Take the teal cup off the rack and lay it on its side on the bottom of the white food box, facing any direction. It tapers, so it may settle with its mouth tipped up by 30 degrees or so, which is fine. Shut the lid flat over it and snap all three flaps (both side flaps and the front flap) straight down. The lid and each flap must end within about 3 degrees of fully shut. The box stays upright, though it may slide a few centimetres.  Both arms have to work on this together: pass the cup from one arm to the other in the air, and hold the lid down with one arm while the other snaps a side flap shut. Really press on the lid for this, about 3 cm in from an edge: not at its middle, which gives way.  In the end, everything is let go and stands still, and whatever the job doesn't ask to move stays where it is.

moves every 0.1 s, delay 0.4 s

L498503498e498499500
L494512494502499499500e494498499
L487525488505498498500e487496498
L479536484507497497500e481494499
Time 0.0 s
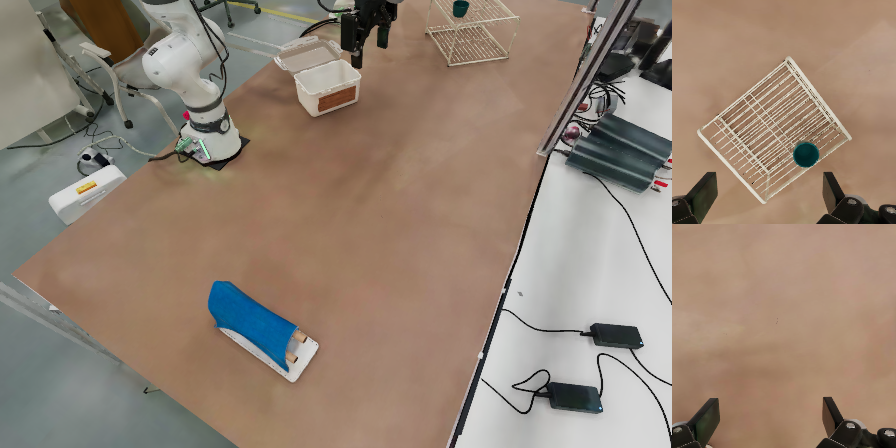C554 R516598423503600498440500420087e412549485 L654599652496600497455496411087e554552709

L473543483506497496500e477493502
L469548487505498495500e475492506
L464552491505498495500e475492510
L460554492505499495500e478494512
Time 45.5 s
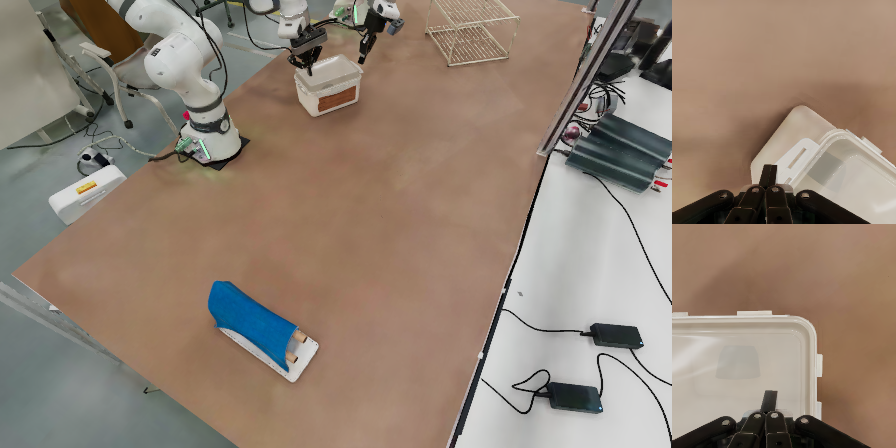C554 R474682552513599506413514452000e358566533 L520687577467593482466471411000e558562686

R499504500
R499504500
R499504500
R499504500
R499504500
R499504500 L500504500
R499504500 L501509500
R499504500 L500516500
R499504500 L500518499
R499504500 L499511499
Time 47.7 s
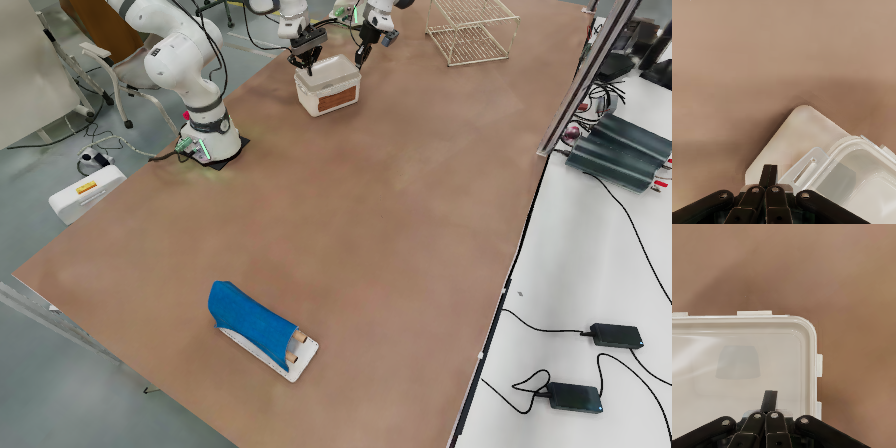C554 R474682552513599506413514452000e358566533 L516695576467593483465471411000e560567679

R499504500 L495500496
R499504500 L495500496
R499504500 L495500496
R499504500 L495500496
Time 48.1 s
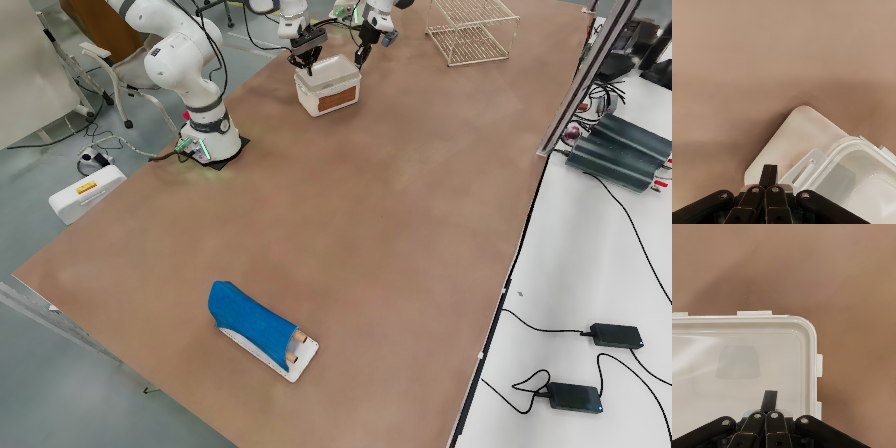C554 R474682552513599506413514452000e358566533 L516696576467593483465472411000e560567679

R499504500 L495500496
R499504500 L495500496
R499502500500500500540 L500498499
R499501500500500500540 L505496502
R498499499500500501540 L511489506499504499500
R496498498500500501540 L516484511500507496500
R496496498500500501540 L509480508500511494500
R497493498500500500540 L499479504499515493500
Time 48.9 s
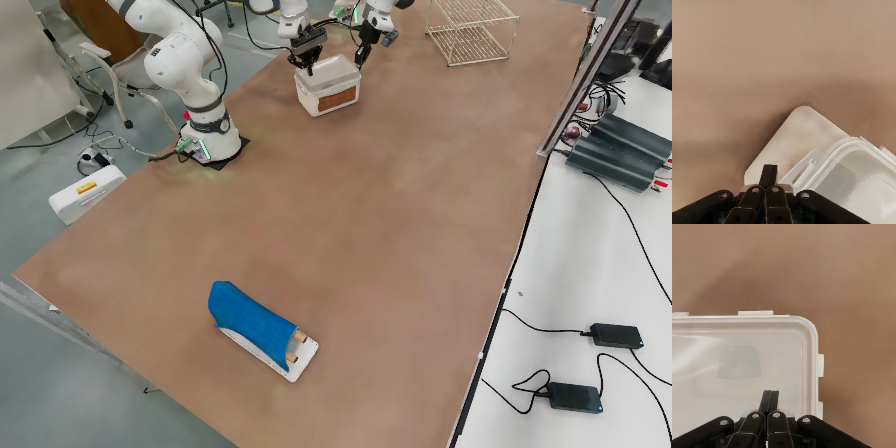C554 R474682552513599506413515452007e358567533 L516695576467593483465471411000e560567680

R496490498500500500540 L496480501499515493500
R495488498500500500537 L500480501500514493500
R492485497500500501527 L500479502500515493500
R490483495500500501518 L498479502499515493500
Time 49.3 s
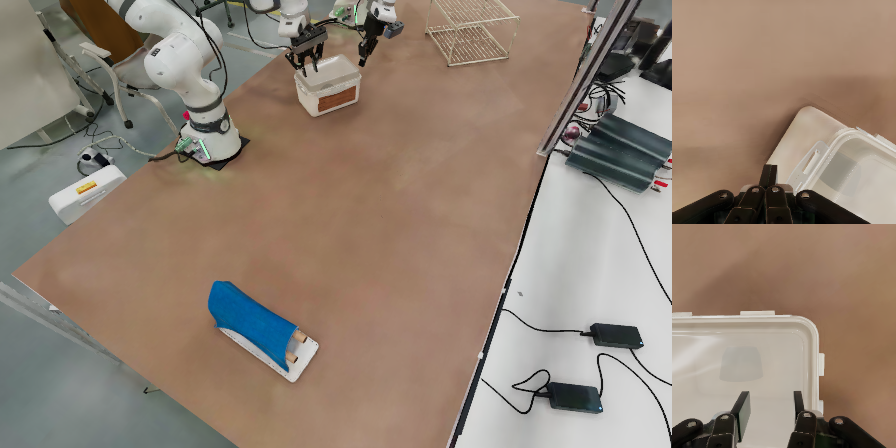C554 R474681552513599507413514452045e357567534 L520689578471595486452473417000e559563685

R488481493500500500508e475515493 L499479502499515493500
R486481493e473517493 L499480503499515493500
R486480493 L499480501500515493500
R487480494 L499480501499515493500
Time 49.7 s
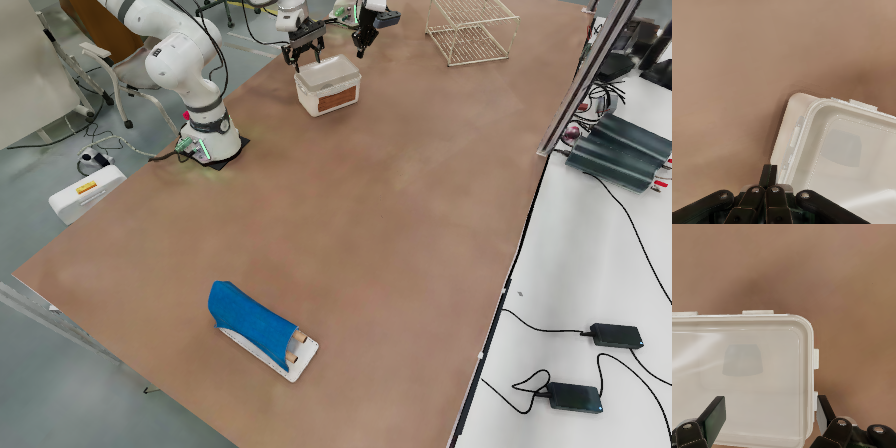C554 R473675552512599507413514452083e352570532 L519680578478597491431478431000e555560687

R492489496 L499488501500508496500
R495497498 L501497502
R498501499 L501502502
hold
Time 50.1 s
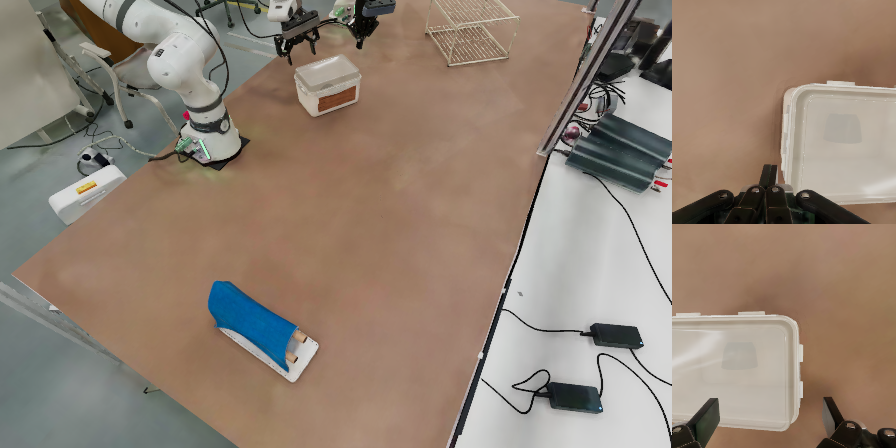C554 R469667549513599506413514452087e344575530 L518672579486599493415485449000e551557689

hold
hold
hold
hold
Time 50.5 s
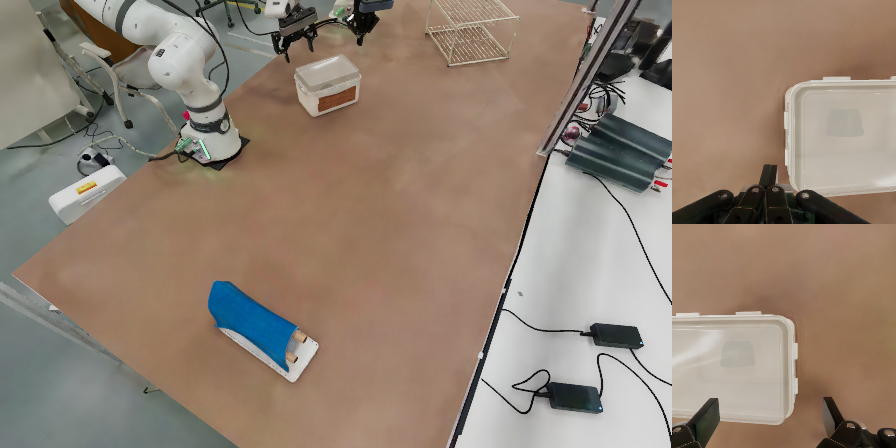C554 R467665548513599506413514452087e341576528 L519670579489599494413487452000e549556690

hold
hold
hold
hold
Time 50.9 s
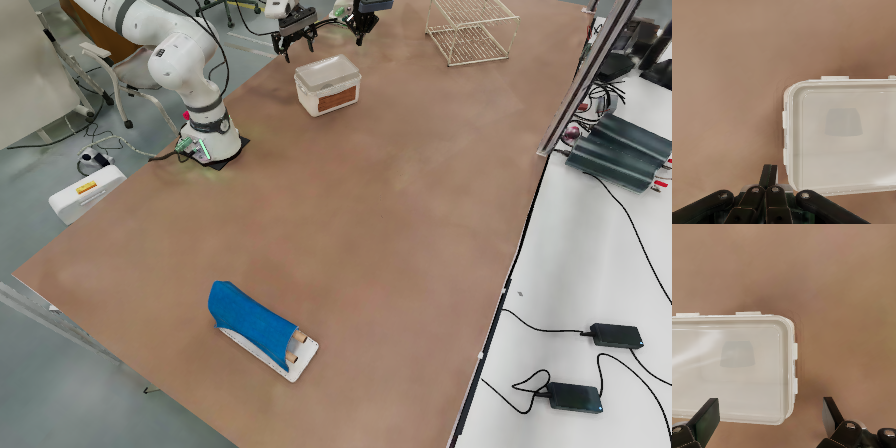C554 R467665548513599506413514452087e341576528 L518670579488599494413487452000e549556690

hold
L500496499500500500540
L500491499500500500540
L500484500500500500540
L500481502500500500540
L501480502500500500540
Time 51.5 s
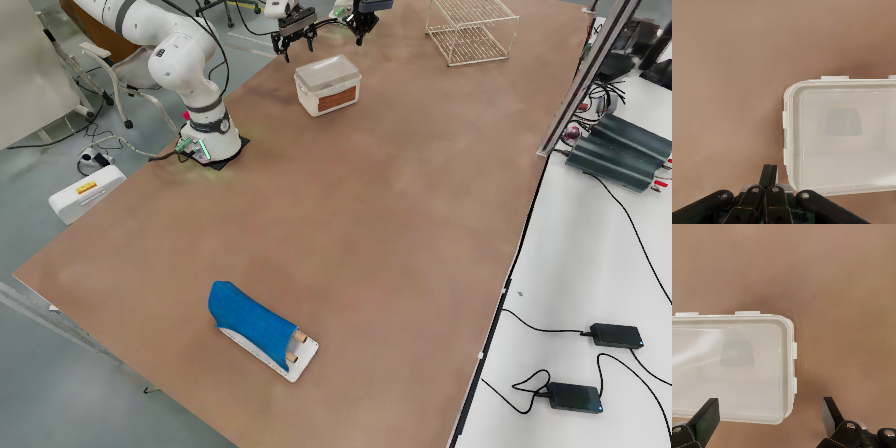C554 R467665548513599507413514452087e341577528 L518670579488599494413487452001e549556691

L500481502501500500540
L500489501501500500540
L500496500501500500540
L500501501500500501532
